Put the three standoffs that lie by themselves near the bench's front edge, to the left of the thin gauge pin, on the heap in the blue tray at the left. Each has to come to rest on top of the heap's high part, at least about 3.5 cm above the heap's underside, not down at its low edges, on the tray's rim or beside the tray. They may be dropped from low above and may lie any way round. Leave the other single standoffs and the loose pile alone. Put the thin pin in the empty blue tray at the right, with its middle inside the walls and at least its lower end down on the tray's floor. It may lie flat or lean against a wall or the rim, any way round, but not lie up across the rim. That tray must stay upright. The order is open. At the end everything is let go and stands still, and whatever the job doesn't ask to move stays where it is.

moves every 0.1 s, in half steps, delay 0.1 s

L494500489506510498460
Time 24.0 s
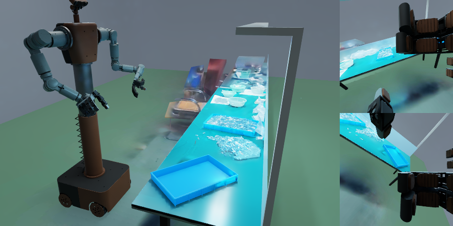C520 R398629613571570498513489599145e310598655 L442649810589546498494506400146e373604856 E500545

L490500474509518495460
L478504459517536489460
L465510447526554484460
L458514456536568476460
L453522471545576472460
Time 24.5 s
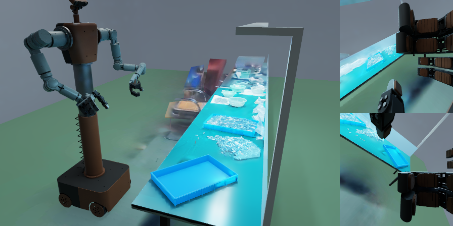C520 R398629614571570499512489599145e310598655 L435652801589538475463526411046e378602857 E500545

L462524501546576470491
L471524526548574467500
L487524552549570466500
L500520568549570466500
L515510586551566466500
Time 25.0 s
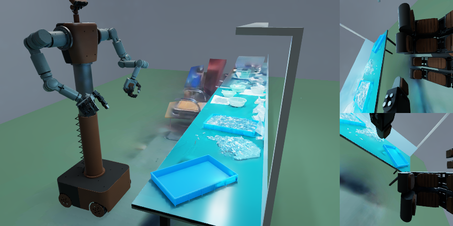C520 R398629613571570498513490599145e310598655 L427659807565536434435572476020e389597862 E500545

L524506598553566465500
L540492607551564466500
L547480613552562468500
L555468618554558467500
L559458617553558469500
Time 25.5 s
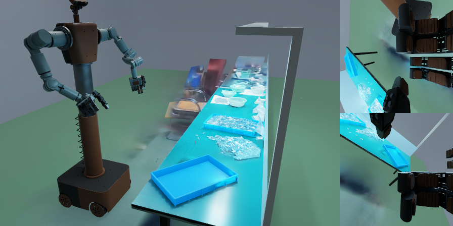C520 R398629613571570498513490599145e310598655 L437657836534557426471582550020e396588874 E500545

L558444615553554471500
L556434614554552473500
L550428605551552477500
L546422605552548478500
L532418597549544484500
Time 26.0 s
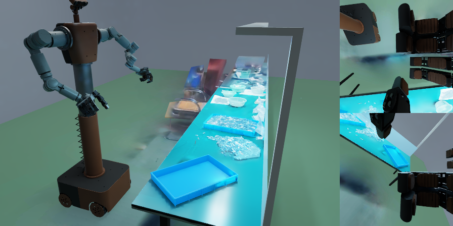C520 R398629613571570498513490599145e310598655 L452640866518584449526546585021e399573892 E500545

L523416596550544485500
L512416588547542489500
L502414585546538491500
L488422577544534496500
L478422577544532498500
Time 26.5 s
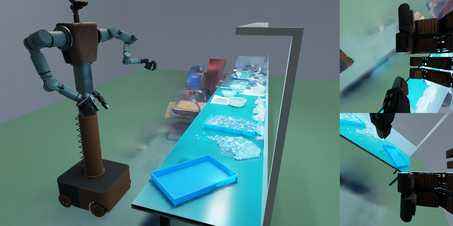C520 R398629613571570498513490599145e310598655 L456617888515598484563503577021e395550909 E500545

L470440563537526501500
L467452553529520504500
L473468536518514504500
L481482524511506502500
L492492514505502502500
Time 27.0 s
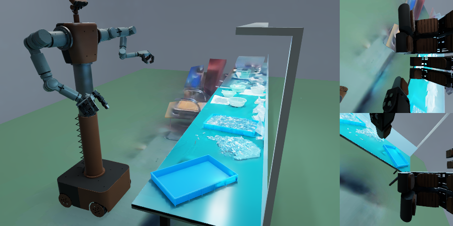C520 R398629614571570498512490599145e310599655 L449604901514599508578484560021e390530915 E500545

L498498505
hold
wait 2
L500502504
R500512500e500512500 L499514503e500514500
R500526500e500526500 L500528500e500528500
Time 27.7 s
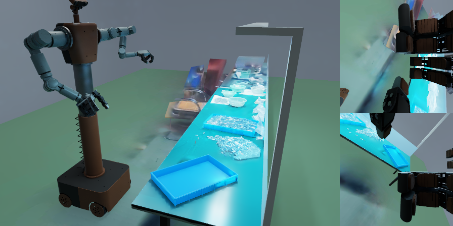C520 R398630613571570498513489599145e310599656 L448604902513599509579484559021e389530915 E500545

R500530500e496540495 L500532500e498532501
R500536500e496546495 L501536502e498538501
R500536500e499540498 L501536502e500538500
R500536500e500536500 L500536500e500538500
R500536500e500536500 L498536501e500538500
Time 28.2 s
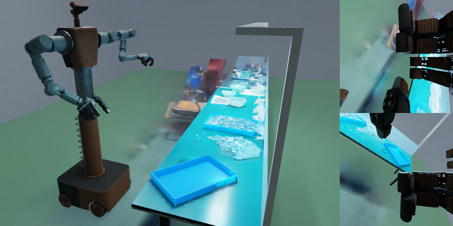C520 R398638614571570499512489599145e310607656 L448612902513599509579484560021e389537915 E500545

R500536500e499536498 L499538503e500538500
R500534500e500536500 L501536502e500538500
R500534500e500534500 L500536500e500536500
R500536500e500534500 L500536500e500538500
R499536498e500536500 L500536500e500538500
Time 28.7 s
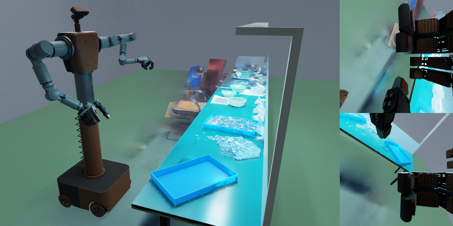C520 R398647614571570499512489599145e310616656 L448621902512599509579484559021e389546915 E500545

R500536500e500536500 L501536502e500536500
R500536500e500536500 L501536502e500538500
R500536500e500536500 L498536501e500538500
R500536500e500536500 L498536501e500538500
R500536500e500534500 L500536500e500538500
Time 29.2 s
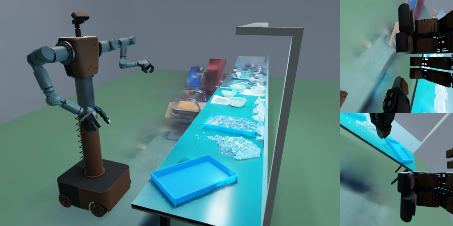C520 R398656614571570499512489599145e310625656 L448629902512599509579484559021e389555915 E500545

R500536500e500534500 L500536500e500538500
R500534500e500536500 L501536502e500538500
R500534500e500536500 L501536502e500536500
R500536500e500536500 L500536500e500538500
R500536500e500536500 L500536500e500538500
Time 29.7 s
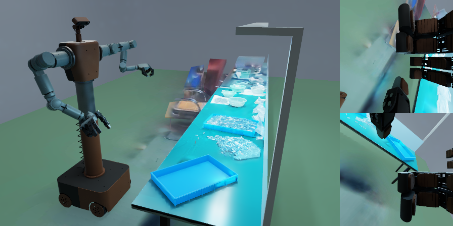C520 R398664614571570499512489599145e310633656 L448638902512599509579484559021e389563915 E500545

R500536500e500536500 L500536500e500538500
R500534500e500534500 L501536502e500536500
R500536500e500534500 L501536502e500536500
R500536500e500536500 L500536500e500538500
R500534500e500536500 L498536501e500538500
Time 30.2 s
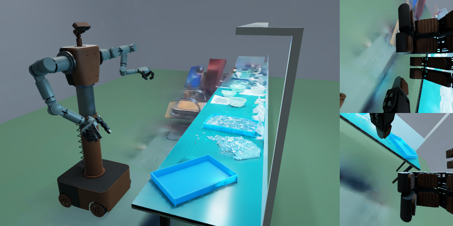C520 R398673614571570499512489599145e310642656 L448647902512599509579484559021e389572915 E500545

R500536500e500536500 L498536501e500538500
R500536500e500536500 L500536500e500536500
R500536500e500536500 L500536500e500538500
R500534500e500534500 L500536500e500536500
R500534500e500534500 L501536502e500536500
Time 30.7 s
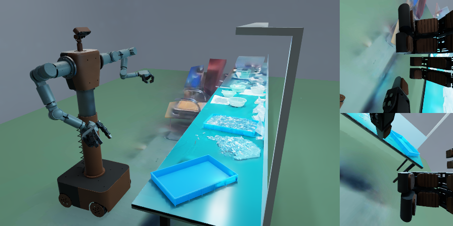C520 R398682614572570499512489599145e310651656 L448656902512599509579484559021e389581915 E500545

R500536500e500536500 L501534502e500536500
R500536500e500536500 L500536500e500536500
R500536500e500536500 L500538500e500538500
R500536500e500536500 L500536500e500538500
R500536500e500536500 L500534500e500536500
